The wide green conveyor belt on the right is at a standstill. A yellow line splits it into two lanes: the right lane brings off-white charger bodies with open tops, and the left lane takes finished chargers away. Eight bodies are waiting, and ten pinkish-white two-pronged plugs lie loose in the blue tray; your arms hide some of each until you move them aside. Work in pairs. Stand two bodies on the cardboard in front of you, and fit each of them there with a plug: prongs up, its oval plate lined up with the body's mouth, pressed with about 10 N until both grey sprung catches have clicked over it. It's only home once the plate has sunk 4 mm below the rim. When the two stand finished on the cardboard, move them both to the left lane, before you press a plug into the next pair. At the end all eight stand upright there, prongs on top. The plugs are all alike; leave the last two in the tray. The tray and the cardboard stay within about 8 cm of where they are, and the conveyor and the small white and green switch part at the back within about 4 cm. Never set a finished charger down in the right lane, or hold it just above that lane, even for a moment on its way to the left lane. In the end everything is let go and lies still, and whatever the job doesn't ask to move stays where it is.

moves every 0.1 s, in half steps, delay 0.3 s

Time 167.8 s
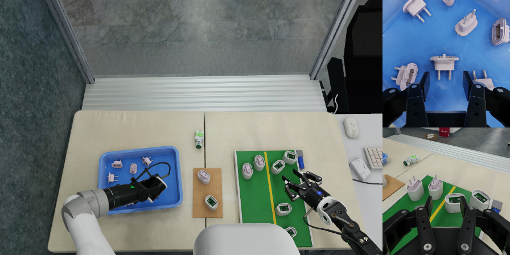C560 R596782361453542578586501551049e639735259 L453808354464587534432500427048e431722307

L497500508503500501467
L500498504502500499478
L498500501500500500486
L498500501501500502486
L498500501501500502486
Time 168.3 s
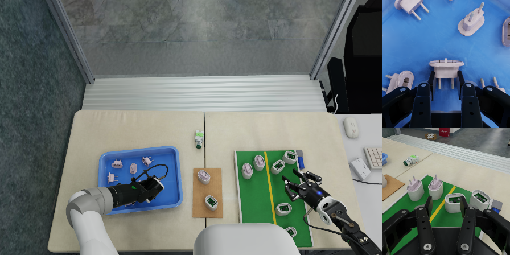C560 R596782361453542578586501551049e639735259 L450814355464587534431500428031e434722308

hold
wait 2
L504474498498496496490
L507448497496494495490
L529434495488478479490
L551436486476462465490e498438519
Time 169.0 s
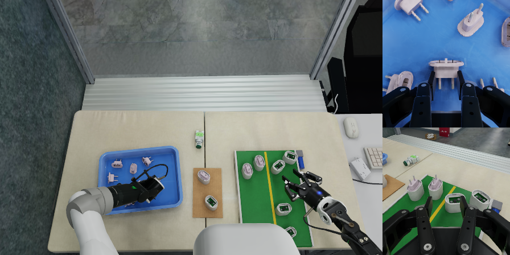C560 R596782361453542578586501551049e639735259 L451814355464587533431500427031e434721309

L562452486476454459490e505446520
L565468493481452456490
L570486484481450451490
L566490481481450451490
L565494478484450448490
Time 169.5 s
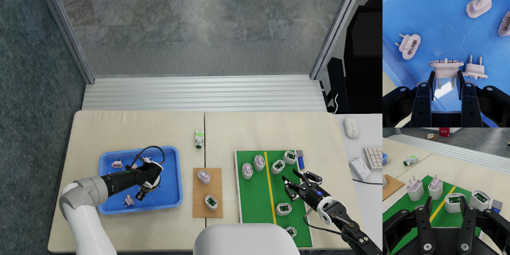C560 R596782361453542578586501551049e639735259 L463801350484598508455500410031e432712311

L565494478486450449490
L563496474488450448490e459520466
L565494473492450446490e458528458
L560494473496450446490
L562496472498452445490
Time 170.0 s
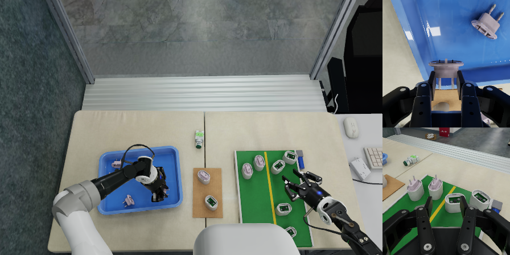C560 R596782361453542578586501551049e639735259 L482798345531595497499497400031e426715306

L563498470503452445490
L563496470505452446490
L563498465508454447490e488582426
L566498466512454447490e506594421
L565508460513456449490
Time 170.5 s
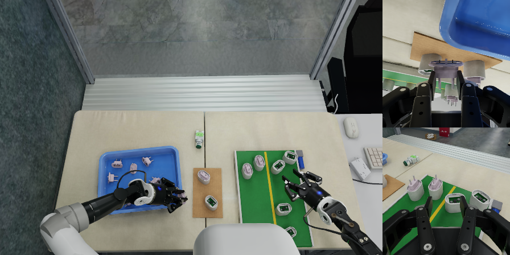C560 R596782361453542578586501551049e639735259 L501795341571568521539487409031e418726294

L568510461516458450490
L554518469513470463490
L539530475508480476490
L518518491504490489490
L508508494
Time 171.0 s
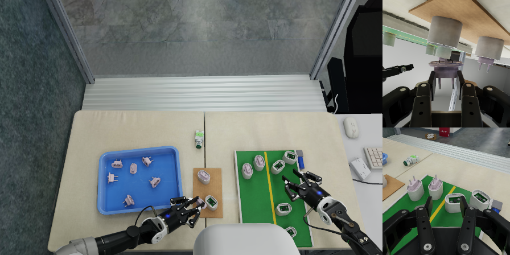C560 R596782361453542578586501551049e639735259 L516793336576526559564476427031e422746278

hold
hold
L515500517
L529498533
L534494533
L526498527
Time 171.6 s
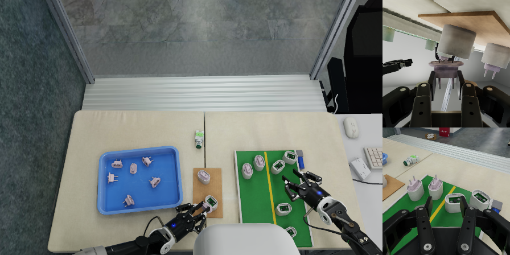C560 R596782361453542578586501551049e639735259 L520797334574519564567473431031e428753275

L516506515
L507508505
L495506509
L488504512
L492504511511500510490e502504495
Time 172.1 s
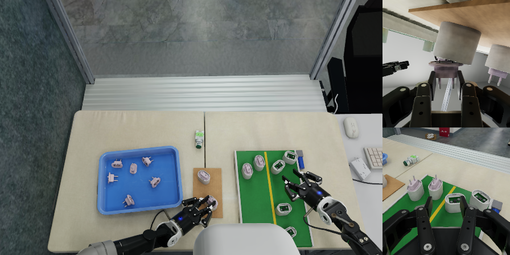C560 R596782361453542578586501551049e639735259 L525798340574519564567473431031e433755278

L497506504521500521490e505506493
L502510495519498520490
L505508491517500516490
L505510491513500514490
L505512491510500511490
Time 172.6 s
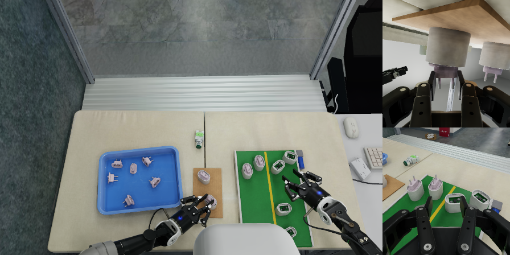C560 R596782361453542578586501551049e639735259 L524799342573519566569484429031e434755278

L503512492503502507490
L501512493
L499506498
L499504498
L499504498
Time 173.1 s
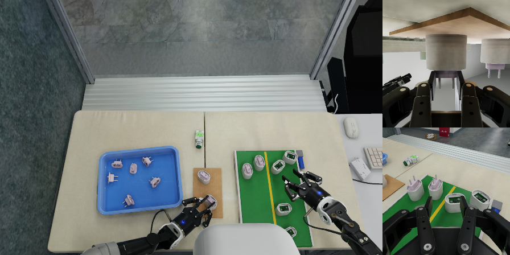C560 R596782361453542578586501551049e639735259 L525801340570519568570499428031e435756278

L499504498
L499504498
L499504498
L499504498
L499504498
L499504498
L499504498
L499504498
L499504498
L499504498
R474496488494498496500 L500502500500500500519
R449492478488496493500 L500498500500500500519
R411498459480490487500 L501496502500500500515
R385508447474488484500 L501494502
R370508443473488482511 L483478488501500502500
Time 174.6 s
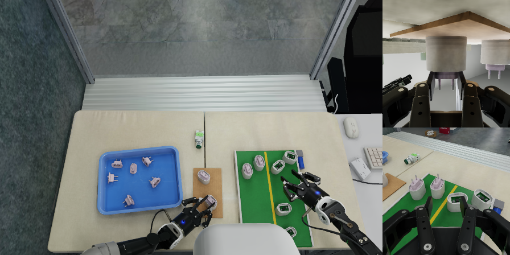C560 R593782360454546576586500552049e638735259 L525801340571520568569500428040e435756278

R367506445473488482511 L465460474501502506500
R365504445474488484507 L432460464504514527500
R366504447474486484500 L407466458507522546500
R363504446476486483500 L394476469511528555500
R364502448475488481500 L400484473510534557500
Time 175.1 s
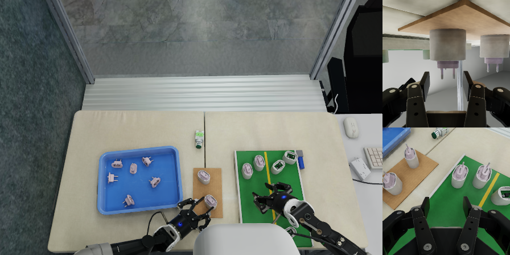C560 R565786345459571557581499559059e632741266 L521798335572525565567503426049e428752277

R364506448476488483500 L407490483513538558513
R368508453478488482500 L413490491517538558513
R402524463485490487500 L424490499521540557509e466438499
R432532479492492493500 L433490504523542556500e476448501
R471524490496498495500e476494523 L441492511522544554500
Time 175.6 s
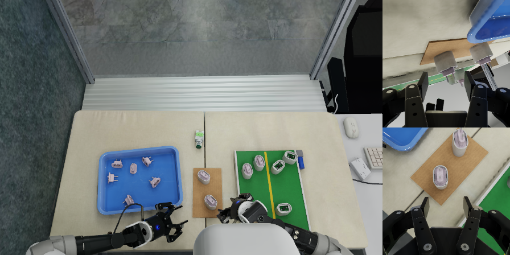C560 R537789332469588536575500566060e611752282 L499797325568555548536532412053e409732278

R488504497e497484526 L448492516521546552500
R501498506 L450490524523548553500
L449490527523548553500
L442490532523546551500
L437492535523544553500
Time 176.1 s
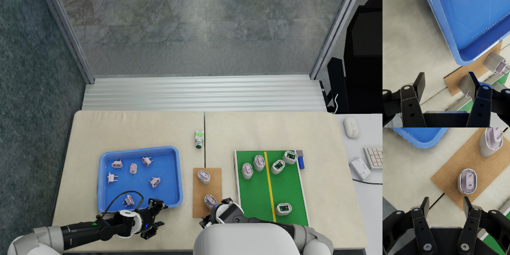C560 R522794326474593527572500569060e597753290 L479798325546582535471551419061e404718281

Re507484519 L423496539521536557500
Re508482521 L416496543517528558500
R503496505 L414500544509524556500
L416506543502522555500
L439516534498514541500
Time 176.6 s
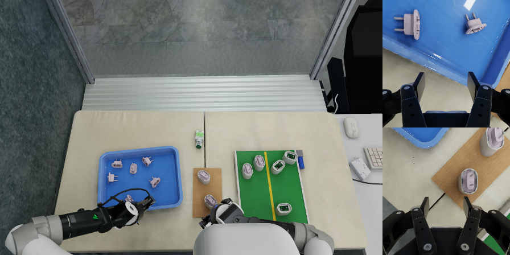C560 R522795326474593526572501569060e598752292 L461799331517591538425537446061e405712286

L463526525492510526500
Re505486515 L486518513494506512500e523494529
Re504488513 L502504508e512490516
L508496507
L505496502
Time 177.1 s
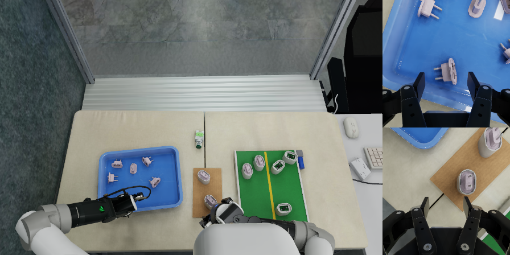C560 R522794326474593527572500569060e598751293 L441803340484591538408500460061e410710293

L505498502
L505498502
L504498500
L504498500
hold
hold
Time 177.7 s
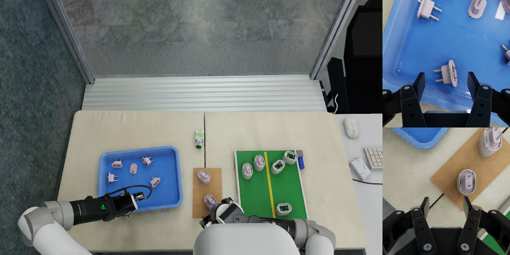C560 R522794326474593527572500569060e599749294 L441803341483591538408500460061e412709295

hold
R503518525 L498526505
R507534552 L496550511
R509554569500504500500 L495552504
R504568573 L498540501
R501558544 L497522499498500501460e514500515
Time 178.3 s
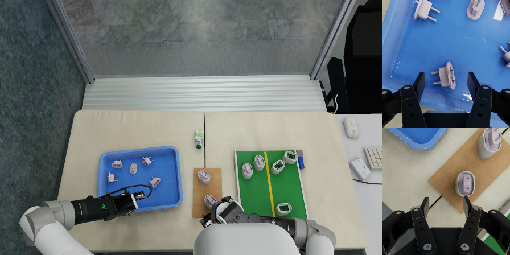C560 R523797330474593527572500569060e598749294 L441806342484591539408501460061e412710296

R497538517 L498508496498500501460e511490514
R495518503497500499461 L498496505503500501460
R497506499497500499461 L499498503503500501476
R499502498500500500473 L499502498500500500486
R499502498500500500485 L498502496498500501487
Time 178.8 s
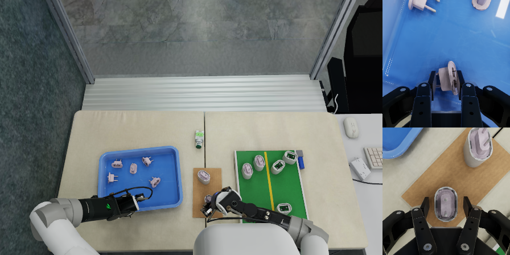C560 R524809342474593528573500568054e595750295 L441812342484591538408500460026e416713299

R499502498500500500485 L499502498500500500487
R499502498500500500485
R502474499 L502474504502496499490
R503446501 L504446509502492499490
R521406516503508501490 L530446552508478498490
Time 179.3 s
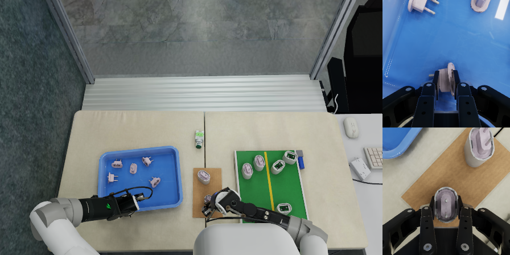C560 R523809342475593527573500568037e594750295 L441812343484591539408500460021e416713299

R540384523503514501490 L552464584510466497490
R575404539503522501490 L551512560501482497490e569510555
R601432553503530501490 L531550523492500502490e564512545
R621462557502536499490 L511538510495504504490
R623478556502538499490 L510522506
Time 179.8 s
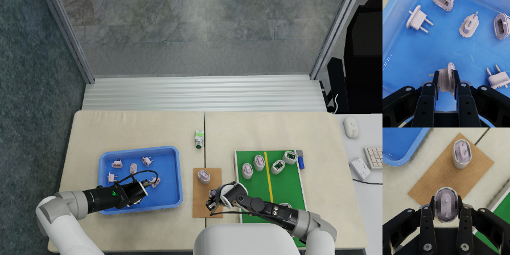C560 R529791343476593528578501563037e601745298 L446805351478590538416503445021e420712303

R626506554500538500490e558476481 L500512500500502500535
R626524554500538500490e547482477 L502506499500502500535
R614550547499534498490 L501500502500500500528e512486512
R592572538499528498490 L502500504500500500509e513484514
R556576520499516498490 L503492510
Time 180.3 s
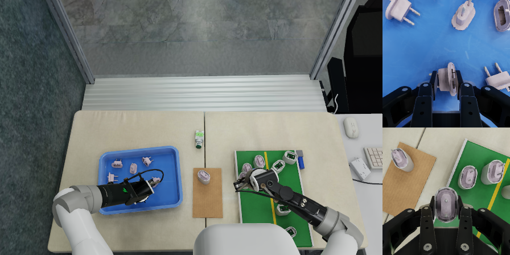C560 R555785356484593534592501539037e614738296 L449812353477591535416500446027e428714308

R524568508500508500490 L503496505
R504546500
R499526498
R498508501498500501514
R498502501500500500514 Le511486510
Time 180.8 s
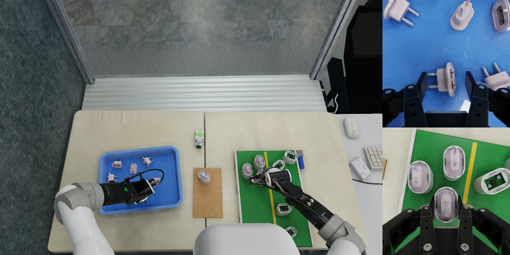C560 R575801364493593537598499519037e616741291 L449812354477591536416500446055e429713309

R499498503501500502511 Le509488509
L503496505
hold
L496502497
L496502497
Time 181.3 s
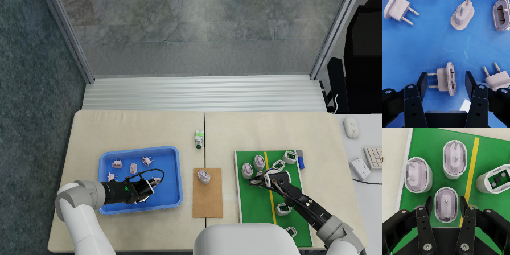C560 R575804364493593537598500519049e615743291 L449812354477591536416500446055e430711310

hold
hold
hold
hold
R499470494 L504472498
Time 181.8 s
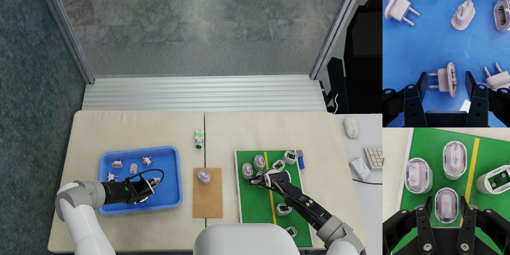C560 R575804364493593537598500519049e616742291 L449812353477591535416500446055e430711310

R498440487500498500500 L506442495502502499500
R472412484507486501500 L491436536517520507500
R448400479514476502500 L475446572529538515500
R409440477520462506511 L468468586536546516493
R382486481524452508511 L465484593539548512493
R365512474521446512507 L468516567526532508494
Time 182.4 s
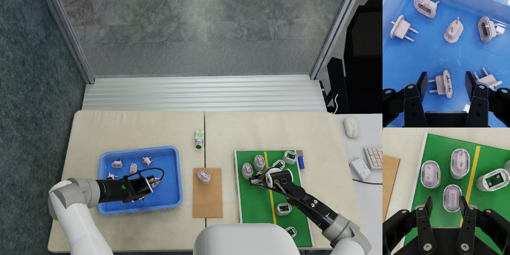C560 R573794362491592537597501522049e619739291 L449803356478588541412500452055e428706310

R364512472520446515500 L476540538513516505500
R373530472519450515500 L495534513504508503500
R381548475516454515500 L499518498
R418562482509470509500 L501504497
R452562492503484505500 L501502497
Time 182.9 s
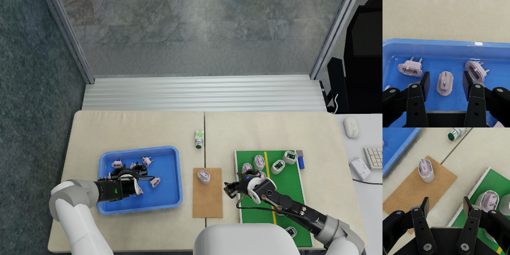C560 R540788356461580546577500564060e615743291 L442802376489571570401501484048e428708310

R480538496501494502500 L501502497
R494512496 L501502497
L501502497
hold
hold
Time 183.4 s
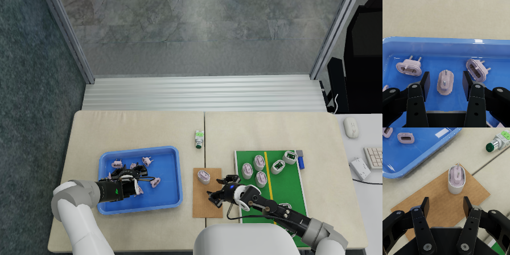C560 R526799353448574542563500578060e607748291 L442803377489571570401500485048e429709310

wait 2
R484508528 L495526509
R469516555 L493550519
R457528567 L499548516
R453540569 L503536512
R465536543 L503516507502500499460
R479524521 L503504501502500499460
R494514505499500498461 L501498502502500499464
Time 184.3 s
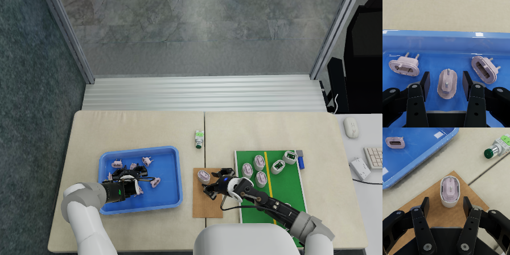C560 R521803362448574542563500578060e598748296 L441810379489571569401500485048e432715310

R496502502499500498461 L501498502500500500483
R499498503500500500473 L501498502500500500488
R500498500500500500485 L501498502500500500488
R500498500500500500485 L499498503500500500488
R501498502500500500485
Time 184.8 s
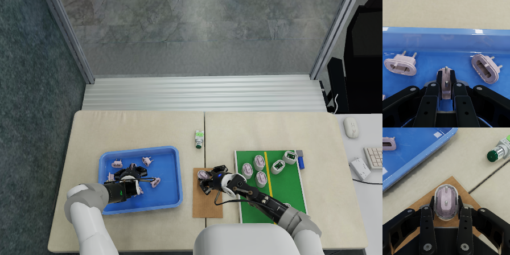C560 R516809368448575542563500578037e589748300 L441813379489571570401500485013e434718310

hold
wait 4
R504470498 L504474494503492496490
R508438498500504500490 L507446488505482496490
R553432490501524502490 L508452471513456489490
R595442476501542502490 L514472455517436485490
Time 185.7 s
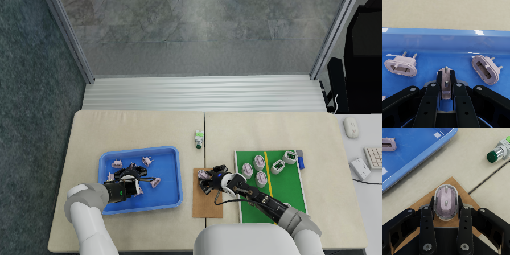C560 R516808368448575542563500578037e591748299 L442812379489571570401500484013e433717310

R628476461499554498490 L493500430503432496490
R632494456500556500490 L463504424487434506490
R633504453498556501490 L469530450482458504490
R632506456497556499490 L480556476485478501490
R594530465497540499490 L489550487491490500490
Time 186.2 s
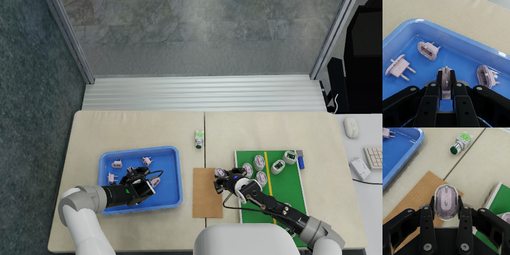C560 R536795363464574557585500553037e606748291 L440803369459567562421507440013e431718309

R559554476499526498490 L500534491
R527548487500512500490e488526461 L500516496498500501530
R507532492e484522472 L500508496498500501530
R497516495498502501514 L501504497498500501524
R498506496500502500514 L500504496498500501506
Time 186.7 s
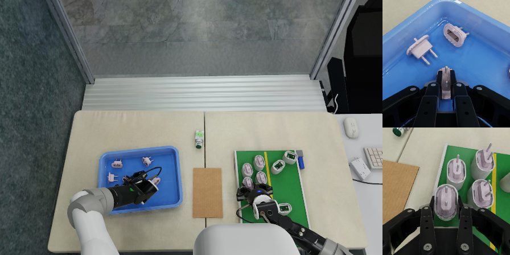C560 R561800356487574566598500520037e615752277 L436812364449571549431501428015e435723309

R497500499500500500511 L500504496
L500504496e504494505
L500502496e504494505
L502496504
hold
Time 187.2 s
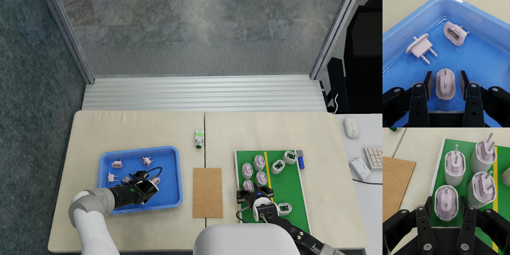C560 R561803355487574566598500519049e613754273 L437812364449571549431500428041e435724309

hold
hold
R502470490 L508476494503496496500
R506442480 L517452489506492490500
R536416496497508499524 L521442501520478473500
R560404513493516499524 L521444512531462458500
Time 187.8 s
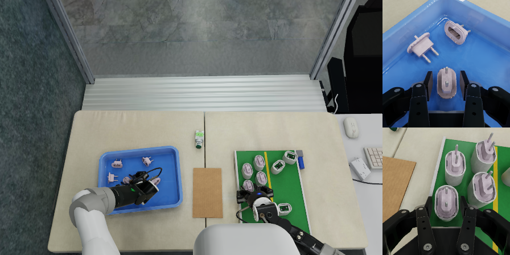C560 R561802355487575565598500519049e614754274 L437812363449571549431500427041e435723309

R588434558490524498515e513478527 L517462516530454452500
R604478587488530497500e492490533 L514480520528452449500
R611508591485534501500 L511492517527452449527
R607512588485534501500 L512496516525450450527
R574530562491524500500 L513500518520448450518e493508490
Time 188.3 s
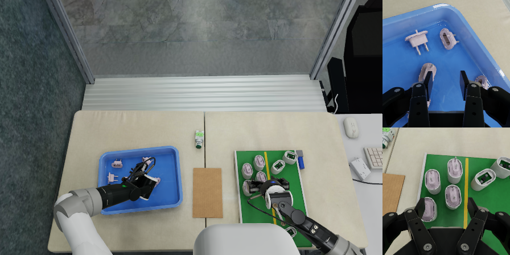C560 R572786357494579562600500510073e620748277 L443800365457575551455531417041e427718306

R536548538496512502500 L511502519518448449500e497508493
R511536514 L513498523519448451500
R502510504 L512502521516446450500
L513506518512444452500
L516506519510444451500
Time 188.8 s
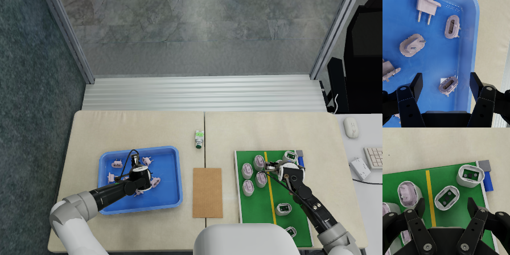C560 R594794375507585552599500486073e615746286 L449798372471581551523558422067e424722302

L521506521508444452500
L517506521506442453500
L521506521504442454500
L520508519502440454500
L523512520500440458500
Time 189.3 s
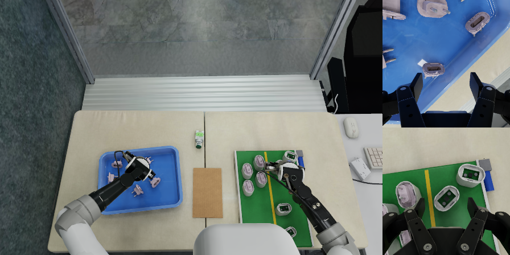C560 R594795375507585552599500486073e615746286 L452797378483586549580541456067e426728301

L520516519498442459500
L519526515499458470500
L514538511498470481500
L511528504497484490500e535528499
L508510498498496496500e517520494
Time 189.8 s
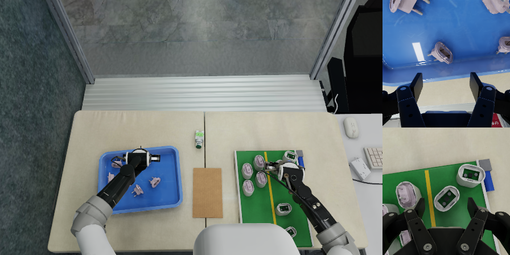C560 R594795375507585552599500486073e615746286 L456799385492590544600506505067e434734302

L504508494
L503504496
hold
hold
hold
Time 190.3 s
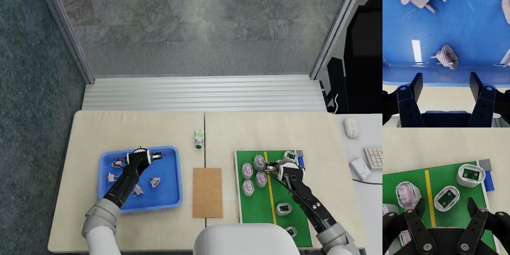C560 R594795375507585552599500486073e614747286 L457803386494590542599500515067e440739302

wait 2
R502526508 L501526506
R502550514 L499552512500502500500
R503550510 L502550508
R501536506 L504534505
R502518504500500500460 L504514505499500498460
R498506501500500500460 L502502504499500498460
R500502500500500500460 L500496504502500499460e505506497
